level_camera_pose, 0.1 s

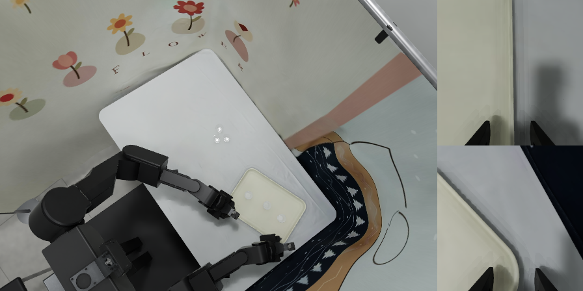R 243 1402 -154, 59 80 10, 18 -1 -98, 32. L 46 1398 -28, 51 79 -35, -56 0 -83, 32. Camera 1421, 0 99 17, 100 0 0
R561851211559580510518499402032 L511850243551579465444500417032

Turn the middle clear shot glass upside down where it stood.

R559843211560579511518499402036 L510843244551579465444500417036
